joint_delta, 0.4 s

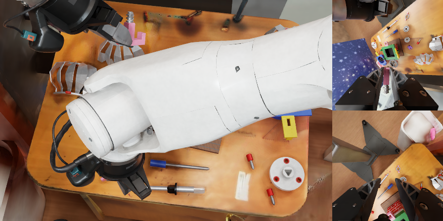R joints 2 -89 -32 -89 40 38 41, 304 87 154, -6 7 -100, 82 57 -1, 38. L joints -25 -64 59 -73 57 -40 39, 481 74 301, -5 -57 -82, 55 67 -50, 12. Camera 95 19 924, 39 -1 -92, -2 -100 0

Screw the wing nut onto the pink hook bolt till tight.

R480455476559493477500501 L495493512500494505505488
